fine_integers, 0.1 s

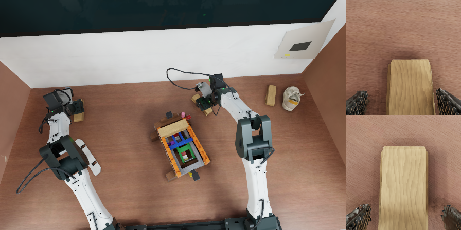R 588 -150 25, 43 25 -87, 51 -86 0, 64. L 617 533 30, 70 11 -70, 15 -99 -1, 63. Camera 57 43 865, 48 -3 -88, -7 -100 -1
58788,-14987,2536,-28054,-7777,-7536,6378,61675,53264,2985,-28316,-2173,-11846,6335

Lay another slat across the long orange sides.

58788,-14987,2536,-28054,-7777,-7536,6392,61847,52759,2388,-28409,-2111,-11756,6394
